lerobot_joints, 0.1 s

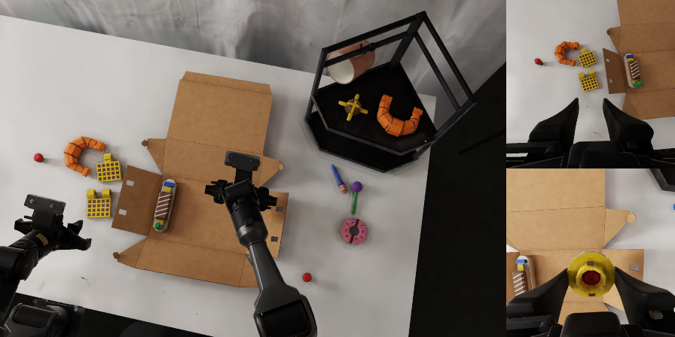R joints 34 110 -88 -5 57 32, 382 -80 103, 24 5 -97, 4 -100 -5, 74. L joints -1 52 -35 -5 46 6, 223 282 162, 50 -3 -86, -7 -100 0, 43. Camera 122 -165 1272, 27 6 -96, 21 -98 0
{"right_j1.pos": 34.5, "right_j2.pos": 110.1, "right_j3.pos": -87.8, "right_j4.pos": -4.8, "right_j5.pos": 57.1, "right_j6.pos": 31.5, "right_grip.pos": 74, "left_j1.pos": -1.3, "left_j2.pos": 52.0, "left_j3.pos": -34.8, "left_j4.pos": -5.3, "left_j5.pos": 46.1, "left_j6.pos": 5.9, "left_grip.pos": 44}

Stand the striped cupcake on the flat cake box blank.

{"right_j1.pos": 37.8, "right_j2.pos": 113.0, "right_j3.pos": -89.1, "right_j4.pos": -6.0, "right_j5.pos": 59.2, "right_j6.pos": 35.7, "right_grip.pos": 33, "left_j1.pos": -1.3, "left_j2.pos": 52.0, "left_j3.pos": -34.8, "left_j4.pos": -5.3, "left_j5.pos": 46.1, "left_j6.pos": 5.9, "left_grip.pos": 43}
